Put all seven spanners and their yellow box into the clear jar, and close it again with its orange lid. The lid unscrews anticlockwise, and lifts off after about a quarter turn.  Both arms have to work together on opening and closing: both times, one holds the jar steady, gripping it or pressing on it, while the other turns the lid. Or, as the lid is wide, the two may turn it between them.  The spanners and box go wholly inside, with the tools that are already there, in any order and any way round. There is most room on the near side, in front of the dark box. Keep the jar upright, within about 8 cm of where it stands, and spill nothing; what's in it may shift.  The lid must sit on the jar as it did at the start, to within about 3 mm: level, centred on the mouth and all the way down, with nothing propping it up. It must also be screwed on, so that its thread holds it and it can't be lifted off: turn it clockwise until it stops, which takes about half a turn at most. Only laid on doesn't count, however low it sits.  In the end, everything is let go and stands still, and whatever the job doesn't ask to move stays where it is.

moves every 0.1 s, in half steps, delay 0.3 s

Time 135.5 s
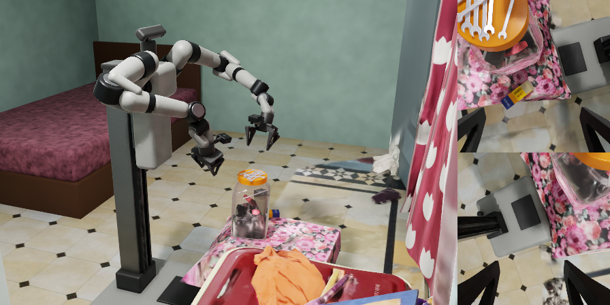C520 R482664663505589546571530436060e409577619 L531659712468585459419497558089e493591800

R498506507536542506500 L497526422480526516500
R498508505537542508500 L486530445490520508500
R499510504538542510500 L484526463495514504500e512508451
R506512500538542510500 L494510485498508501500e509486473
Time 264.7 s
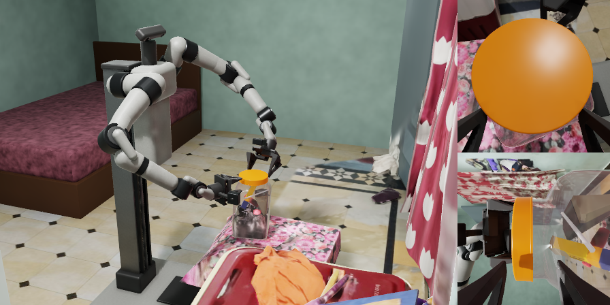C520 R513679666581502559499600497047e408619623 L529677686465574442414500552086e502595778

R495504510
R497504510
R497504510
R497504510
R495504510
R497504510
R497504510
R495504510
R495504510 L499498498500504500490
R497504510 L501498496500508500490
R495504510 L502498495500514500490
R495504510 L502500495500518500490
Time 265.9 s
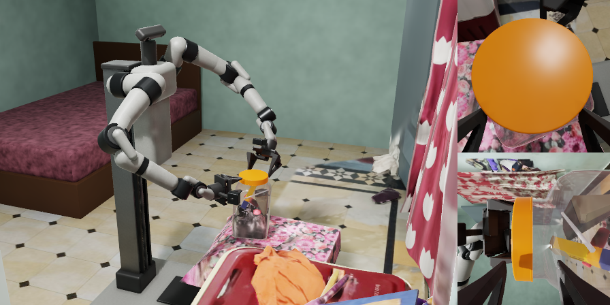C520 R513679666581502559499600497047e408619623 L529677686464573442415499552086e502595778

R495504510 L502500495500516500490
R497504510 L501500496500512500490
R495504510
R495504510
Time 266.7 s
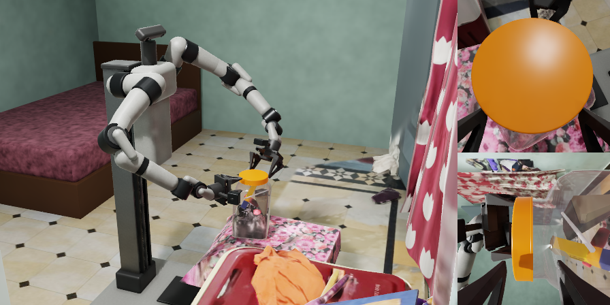C520 R513679666581502559499600497047e408619623 L530677685457574448422500563086e503597773

R497504510
R495504510
R495504510
R495504510
R497504510
R495504510
R495504510
R495504510 L501498497500506500490
R497504510 L502498495500514500490
R497504510 L504500492502524499490
R495504510 L505500492502528499490
R497504510 L505500490502530499490
R495504510 L505500490502530499490
R495506510 L502500489502532499490
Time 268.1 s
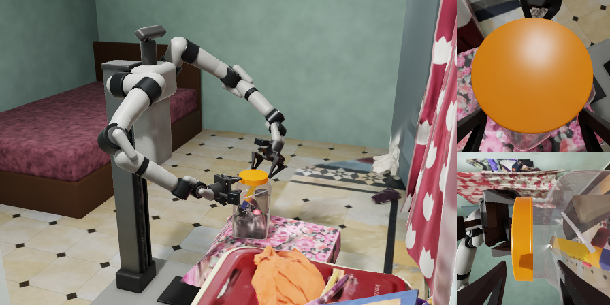C520 R513679666581502559499600497047e408619623 L531677684451574454431500572086e504599769

R497504510 L502498489500532500490
R497504510 L500500489500524500490
R497504510 L499500492502518499490
R497504510 L498500494502510499490
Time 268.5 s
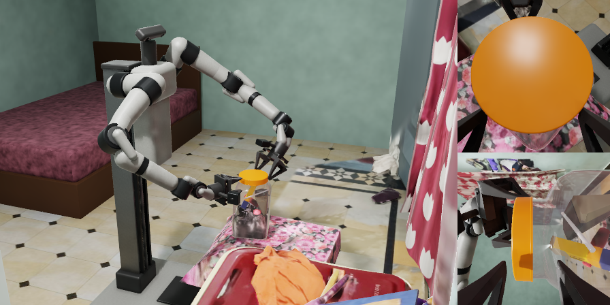C520 R513679666581502559499600497047e408619623 L533677683443575467449500586086e505602759

R495504510 L497500497
R496506508 L495500498
R496504508 L495500498
R496504508 L497498497
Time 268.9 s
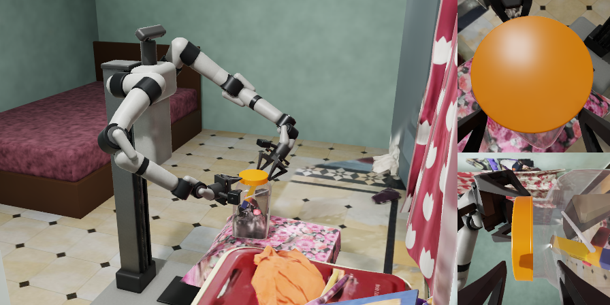C520 R513679667581502559499600497047e408619623 L533677682441576473458499591086e505604751

R496504508 L497498497
R496504508 L497498497
R496504508 L499498496
R496504508 L497498497
R496504508 L497500497
R496504508 L499498496
R496504508 L497498497
R496504508 L495500498
R496504508 L497498497499504498490
R496504508 L498498494501506496490
R497504510 L498498494502510493490
R496504508 L498498494502510495490
R496504508 L496498495501508497490
R496504508 L494500496e500492487
R496504508 L494498496e499492492
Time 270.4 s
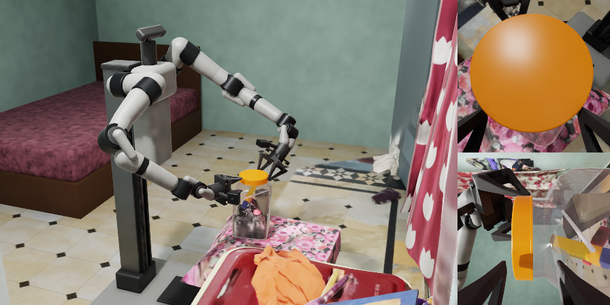C520 R513679667581502559499600497047e408620623 L534677682442578475460499592085e505603750

R496504508 L494498496
R496504508 L494498496
R496504508 L494498496
R496504508 L494498496
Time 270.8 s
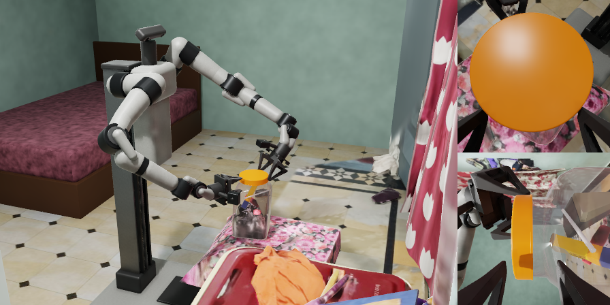C520 R513679667581502559499600497047e408620623 L534677681442578477462499593085e504603748

R496504508 L494498496
R496504508 L494498496
R496504508 L494498496
R496504508 L494498496
R496504508 L494498496
R496504508 L494498496
R496504508 L501498496501500496514
R496504508 L504500494503498490506
R496504508 L513500495504494488500
R498504507 L524496495504488488500
R492496503 L537490501502480489500
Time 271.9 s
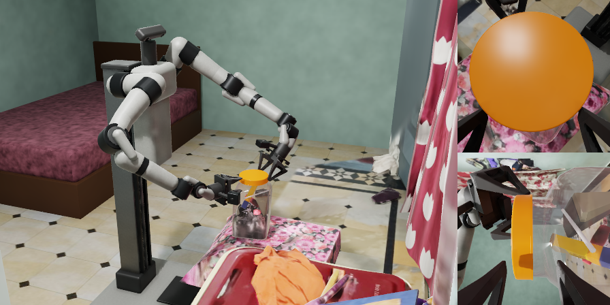C520 R513679667581502559499600498047e408620623 L534677681444580479463499593087e504602749

R487488500 L546482504500474489500
R472482487499500504500 L542472516497472497500
R466472470 L533462526496474499500e503466544
R460466449494504502500 L526456548495472504500e503458565
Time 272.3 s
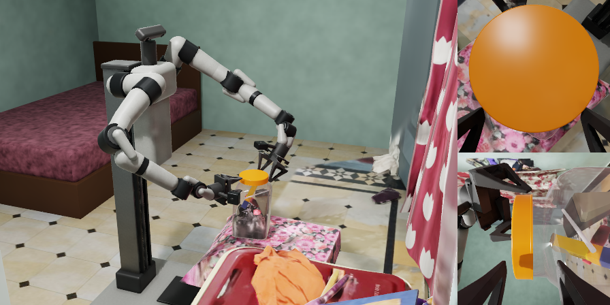C520 R512679667580502560499600498047e407618623 L535677681450584480459498591090e505599751

R453464441494504500500 L531458572498468505500
R455468446496502499500 L541456587500462506500
R465472451496502499500 L541456589500460506500
R481472466 L532460571499466504500
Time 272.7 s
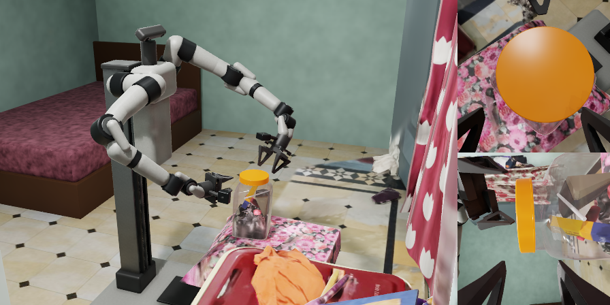C520 R502677664580508560493600496048e404609620 L536668681450580467448502585090e505593759

R491474476499502496500 L532466563499470504500
R501476485 L527478550501478502500
R507478489 L524488542502482499500
R512480491 L519498534504486499500
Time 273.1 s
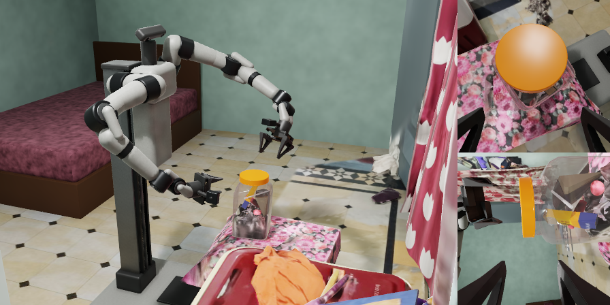C520 R494675657579512560490599493048e401599618 L540658692454576455431501573090e504585773

R512480493501502496500 L519502529504490499500
R512480493500502494500 L520504525504492499500
R510484492 L519506523504492499500
R506492493 L517506524504492499500
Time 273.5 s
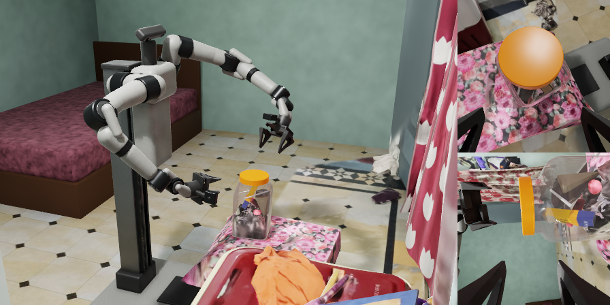C520 R493675656579513560489599493048e401598618 L540655695455575452427501569090e502583777

R503496497 L516504522504492499500
R503496497 L515504518504494499500
R503498497 L510502509
R502498499 L506502504
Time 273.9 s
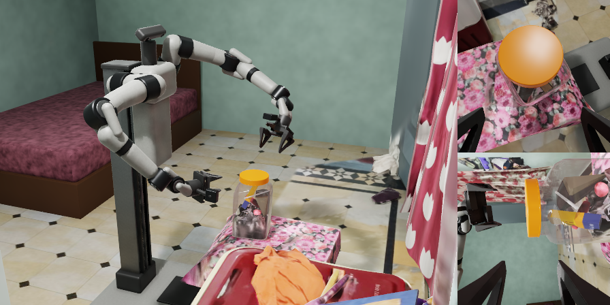C520 R494673656580511559491599494048e401597618 L541655696456576452427501568090e502582777

hold
hold
hold
hold
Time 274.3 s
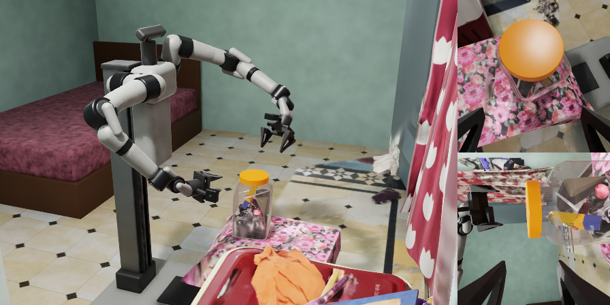C520 R494673655580511559491599493048e401597618 L542656697457576452425500567090e502582778

hold
hold
hold
hold
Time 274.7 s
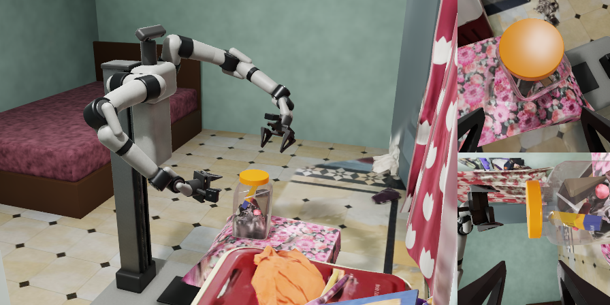C520 R494673656580511559492599493048e401597618 L542656698457576452425500567090e502582778

hold
hold
hold
hold
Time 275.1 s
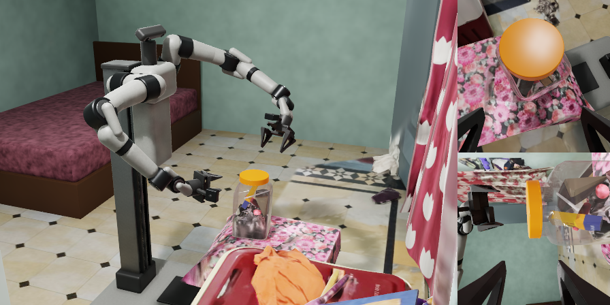C520 R494672656580511559492599493048e401597618 L542656698457576452425500566090e502582778

hold
hold
hold
hold
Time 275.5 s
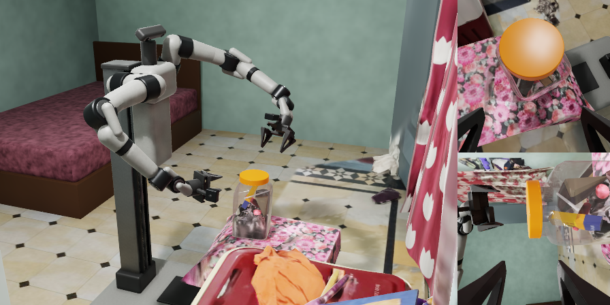C520 R494672656580511559492599493048e401597618 L542656698457576452425500566090e502582778

done
